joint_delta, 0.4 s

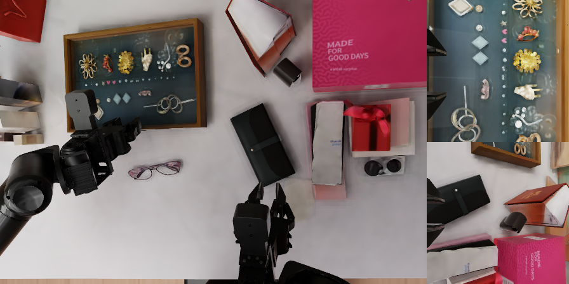R joints 20 -52 56 -142 -55 14 -74, 204 -126 168, 64 0 -77, 0 -100 0, 24. L joints 7 45 -31 -113 82 38 55, 334 220 65, 42 1 -91, 5 -100 1, 43. Camera 309 -216 876, -2 27 -96, 1 -96 -27

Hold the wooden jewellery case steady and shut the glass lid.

R500500500500500500500501 L683618562307434360516501
